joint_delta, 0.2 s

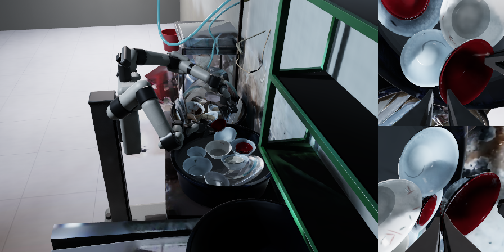R joints -39 38 -86 -117 -58 55 -20, 443 18 238, 82 29 -49, 36 40 84, 3. L joints -68 21 -63 -83 6 63 -66, 514 60 300, 1 -9 -100, -96 -27 1, 16. Camera 99 -1529 1352, 11 82 -56, 99 -13 0

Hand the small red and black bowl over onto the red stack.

R496508517500518479495497 L477512500490509507480540
